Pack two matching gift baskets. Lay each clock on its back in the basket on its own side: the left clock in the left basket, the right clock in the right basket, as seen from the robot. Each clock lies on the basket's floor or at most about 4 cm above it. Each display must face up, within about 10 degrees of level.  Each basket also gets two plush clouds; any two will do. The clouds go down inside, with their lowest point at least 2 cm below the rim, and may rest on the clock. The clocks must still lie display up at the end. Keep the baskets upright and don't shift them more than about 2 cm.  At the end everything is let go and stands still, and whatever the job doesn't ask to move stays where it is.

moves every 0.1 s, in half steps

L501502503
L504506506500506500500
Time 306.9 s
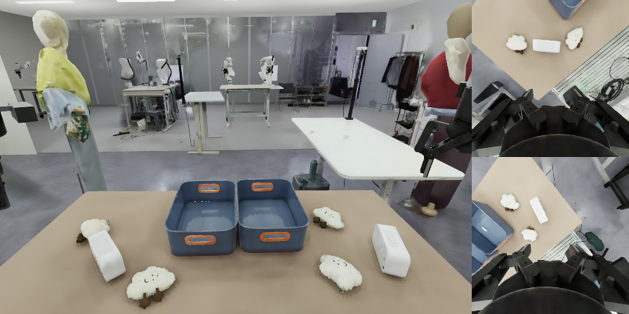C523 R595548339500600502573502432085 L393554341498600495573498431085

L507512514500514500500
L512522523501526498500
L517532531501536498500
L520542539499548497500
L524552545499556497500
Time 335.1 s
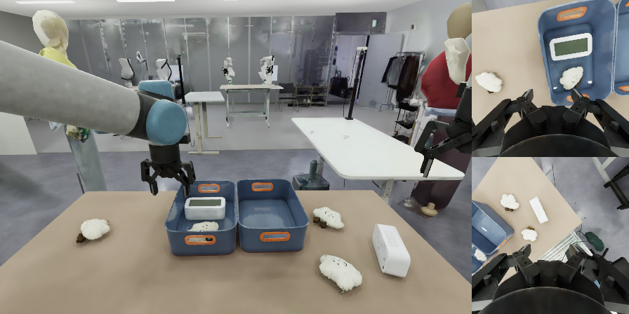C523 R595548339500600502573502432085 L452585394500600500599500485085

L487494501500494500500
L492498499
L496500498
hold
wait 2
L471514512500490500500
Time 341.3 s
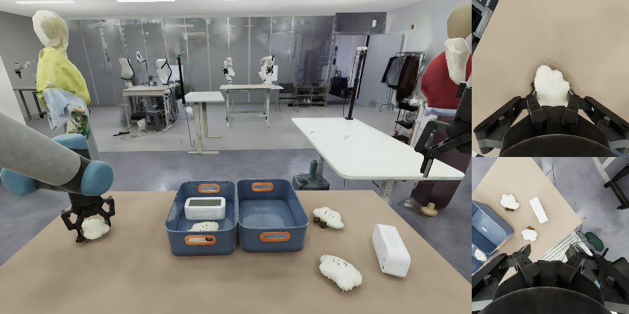C523 R595548339500600502573502432085 L388619399499600500579501561058

L523376508
L555356514
L583346520
L575380519
L599390522
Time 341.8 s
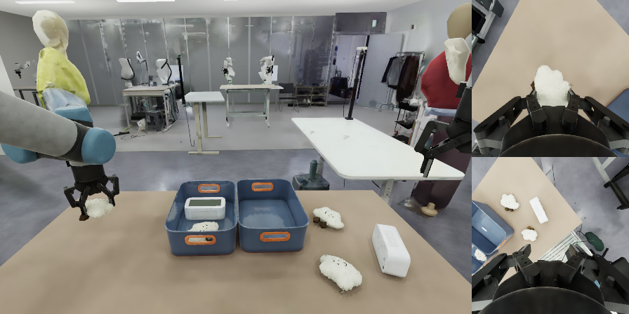C523 R595548339500600502573502432085 L395602401499600500579501561058

L616398528
L638396532
L615418527
L623414528
L617420526
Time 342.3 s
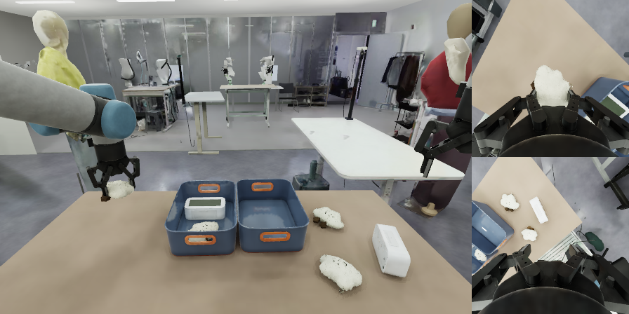C523 R595548339500600502573502432085 L412588404499600500579501561058

L616420528
L601432523
L583446520
L561462515
L544474510
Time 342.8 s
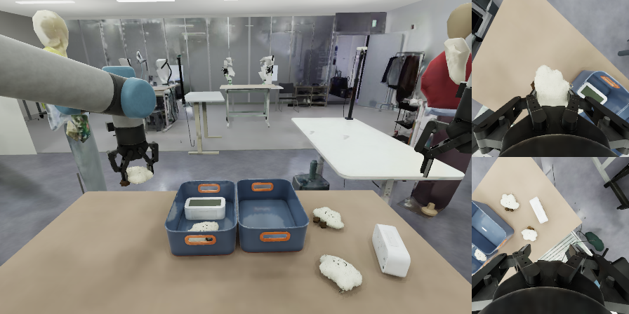C523 R595548339500600502573502432085 L427577408500600500579500561058

L527484507
L517492505
L511496505
L507500503
L506500502
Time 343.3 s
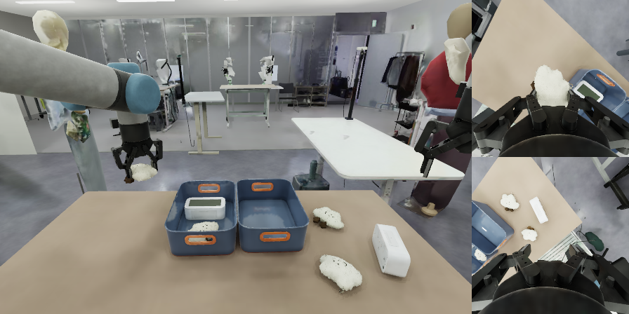C523 R595548339500600502573502432085 L429576408500600500579500561058

hold
hold
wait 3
L524516510
L587554535
L671608557
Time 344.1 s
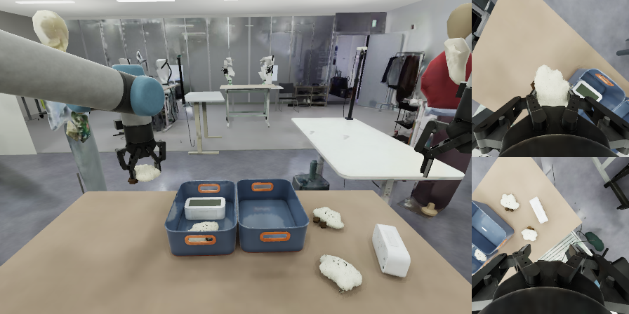C523 R595548339500600502573502432085 L434578410499600500579500561058

L747660568
L715640556
L728654542
L687634525
L637598515
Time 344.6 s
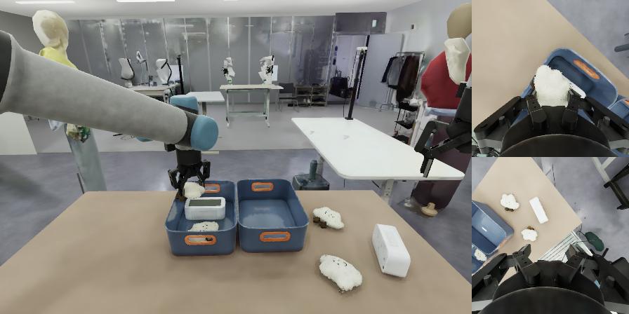C523 R595548339500600502573502432085 L463598418499600500579500561058

L588566507
L549536503
L523518501
L511508500
L504504500
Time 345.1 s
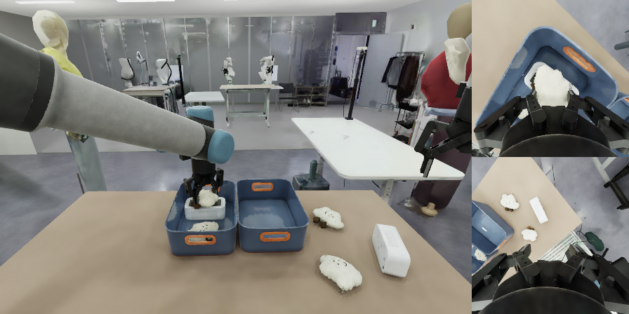C523 R595548339500600502573502432085 L474606419499600500579500561058

hold
hold
L500498500498500499527
L498498499498500499527
L498498499498500499527
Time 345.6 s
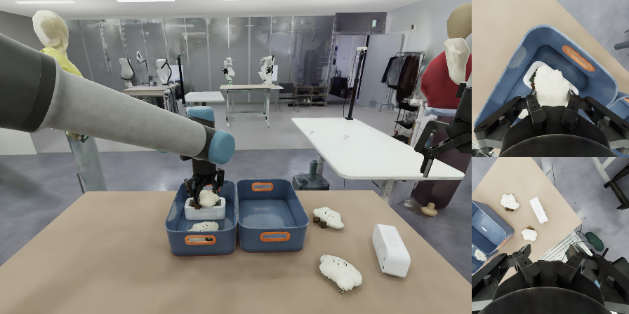C523 R595548339500600502573502432085 L474606419500600500579500561058

L497498501498500499527
L497498501500500500527
L497498501500500500513
L497472501
L498448499
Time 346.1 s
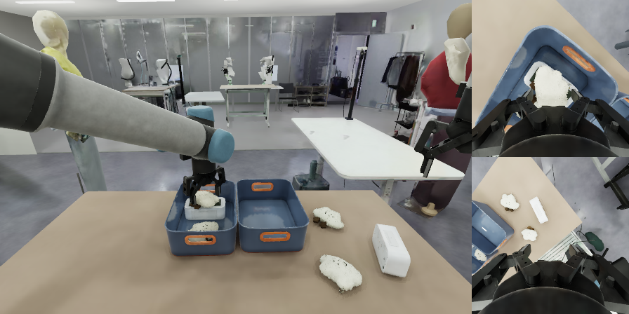C523 R595548339500600502573502432085 L474605419500600499579501561085

L491408492
L485374485
L461354464
L441344445
L447376451
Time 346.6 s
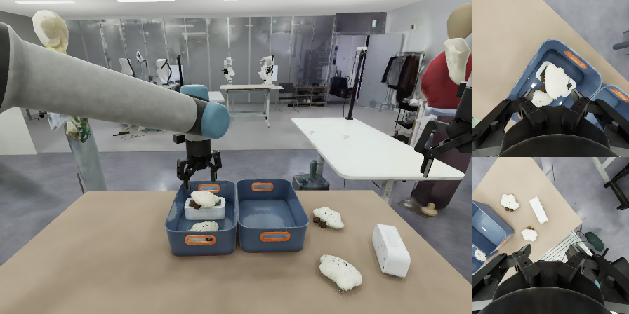C523 R595548339500600502573502432085 L470588415500600499579501561085

L429388433
L415396418
L398396403
L414418420
L408418414
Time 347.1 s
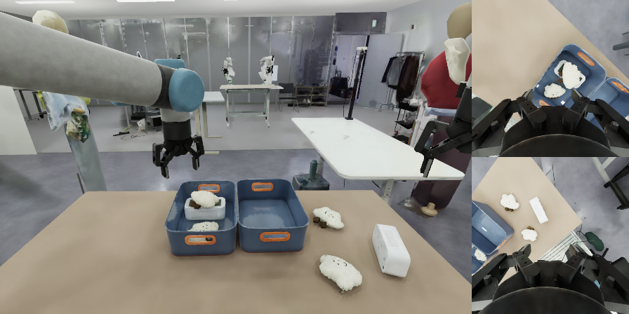C523 R595548339500600502573502432085 L458573404500600500579500561085

L404414409
L393406398
L413424418
L418430422
L425434427
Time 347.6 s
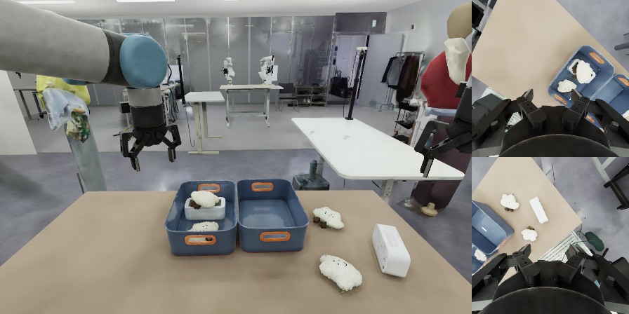C523 R595548339500600502573502432085 L445561391500600500579500561085

L435444438
L443452445
L459464459
L469474470
L480484481
